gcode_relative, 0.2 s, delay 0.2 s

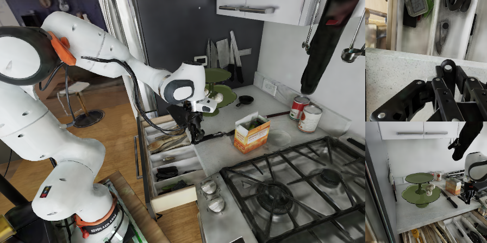R 445 -23 72, -7 -1 -100, 30 95 -3, 23. Camera 60 -487 613, 47 66 -58, 77 -64 -10

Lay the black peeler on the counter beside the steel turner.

G91 G1 X3.8 Y-1.1 Z-17.2 A0.0 B-0.1 C0.2 S0.0
